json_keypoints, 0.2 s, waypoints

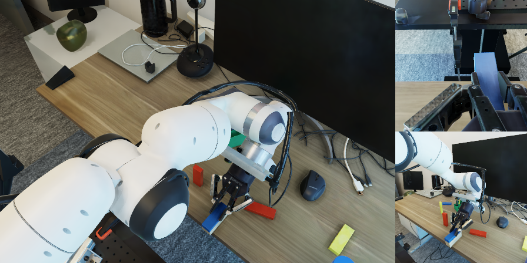R 520 -58 54, -83 -6 -55, -7 100 -1, 29. Camera 204 -279 887, 46 43 -78, 69 -73 0
{"arm": {"points": [620.1, -50.4, 120.5, 521.8, -82.0, 54.6, 518.5, -33.4, 54.2]}}

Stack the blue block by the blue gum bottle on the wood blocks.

{"arm": {"points": [618.4, -49.3, 117.8, 519.2, -72.5, 52.4, 517.3, -40.5, 51.8]}}
